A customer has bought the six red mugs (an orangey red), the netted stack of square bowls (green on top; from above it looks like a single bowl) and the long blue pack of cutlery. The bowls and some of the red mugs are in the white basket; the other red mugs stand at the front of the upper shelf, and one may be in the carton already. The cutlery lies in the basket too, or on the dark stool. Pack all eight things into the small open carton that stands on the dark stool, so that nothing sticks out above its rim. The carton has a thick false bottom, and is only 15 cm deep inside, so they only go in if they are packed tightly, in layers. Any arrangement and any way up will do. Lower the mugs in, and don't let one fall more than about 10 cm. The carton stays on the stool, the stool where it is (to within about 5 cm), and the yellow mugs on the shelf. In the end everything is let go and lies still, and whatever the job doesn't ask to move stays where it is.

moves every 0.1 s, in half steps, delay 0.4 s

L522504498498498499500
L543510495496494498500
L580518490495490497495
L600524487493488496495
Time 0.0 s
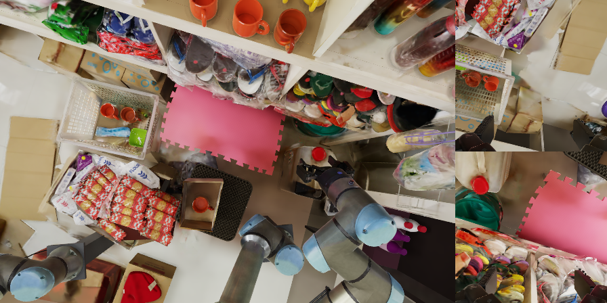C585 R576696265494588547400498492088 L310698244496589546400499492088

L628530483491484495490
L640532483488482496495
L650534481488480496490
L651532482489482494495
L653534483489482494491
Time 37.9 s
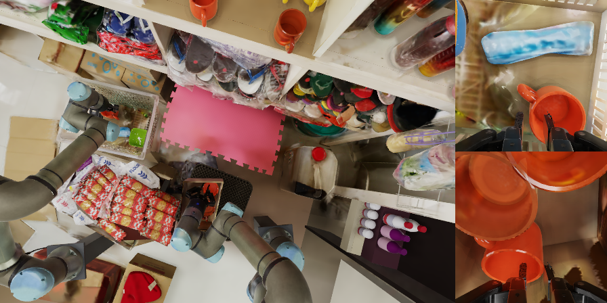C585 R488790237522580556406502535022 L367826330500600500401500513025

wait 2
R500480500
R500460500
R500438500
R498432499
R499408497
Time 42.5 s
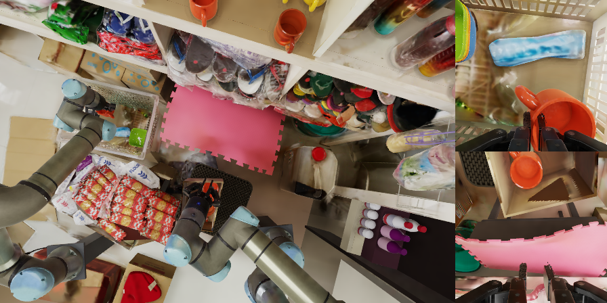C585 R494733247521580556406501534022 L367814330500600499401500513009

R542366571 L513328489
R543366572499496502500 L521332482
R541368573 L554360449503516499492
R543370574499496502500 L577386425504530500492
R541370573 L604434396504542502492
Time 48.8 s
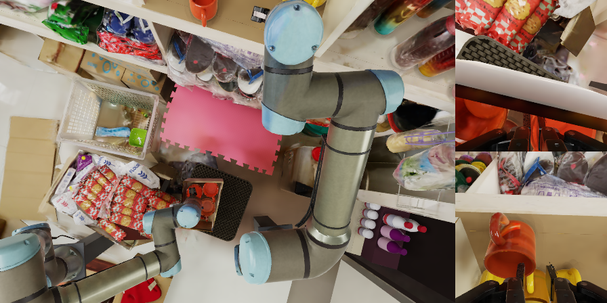C585 R538645347515581557403500525027 L476794221499600507486493599014

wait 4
L501478498
L501456498
L503430499
L504420500
L505394498
L504374497
L504362497
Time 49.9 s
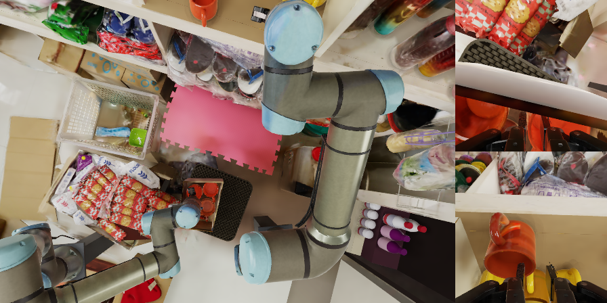C585 R538645347515581557403500525027 L476790221498600507486493599018

L504368497
L504392497
L504412497
L501452498
L503476499
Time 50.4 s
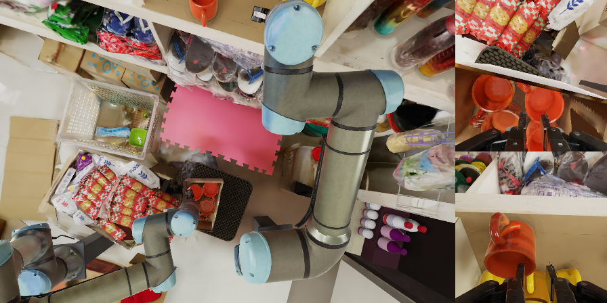C585 R538645347515581557403500525027 L476766221498600507486493599018

L503496499
hold
hold
hold
hold
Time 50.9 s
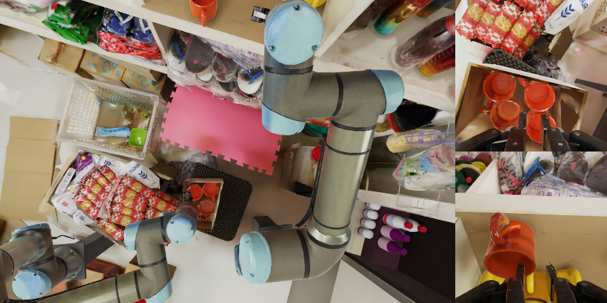C585 R538645347515581557403500525027 L476752221498600507486493599018

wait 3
R502512505
R503524511
R507530517
R506528519
R505528521
R504530522
R503522515
R502512510
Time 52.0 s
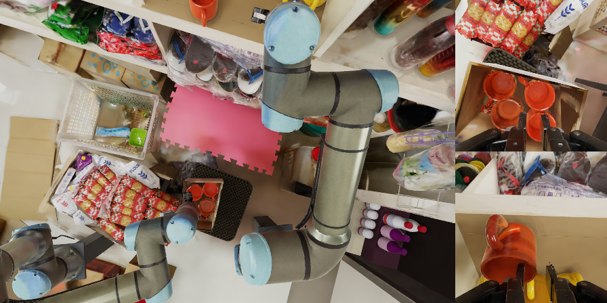C585 R539648349515581557403500525027 L477752221499600507486493599018

R499506502500500500473
R499502502500500500473
R499504502500500500475
R499500502500500500490
R499502502500500500491
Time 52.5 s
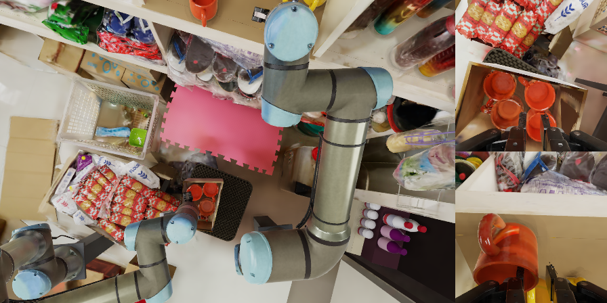C585 R539652352515581557403500525026 L477752221499600507486493599018

R499502502500500500491
hold
hold
hold
hold
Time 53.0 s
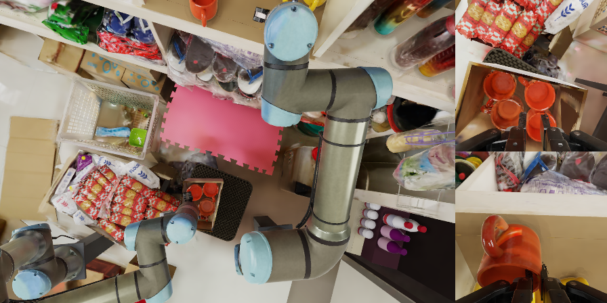C585 R539653352515581557403500525010 L477752221499600507486493599018

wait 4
R497482489 L481502515500512500500
R493466478 L465504529499522502500
R483466442 L434508558499540502500
R476482413 L418506570497548501500
R465490373 L395510589497562501500
R460486360 L387510596497568501500
R457490349 L380512604497574501500
R457490349 L381510603497572501500
R455510353 L381510603497572501505
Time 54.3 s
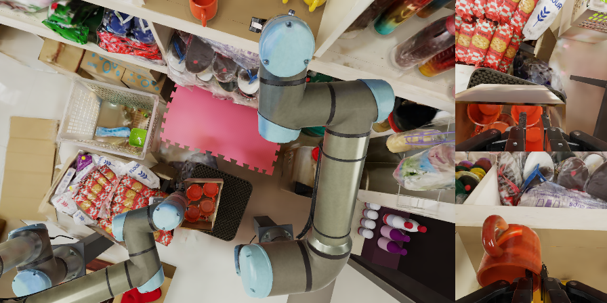C585 R536649341515581557403500526009 L465754231499600506512494599018

R453528356 L381512603499572502505
R450566370500498500491 L378512603497572501506
R449588381501496498491 L379512602496572503500
R449612394 L378512603496572503500
R451616400501496498491 L381514603498574504500
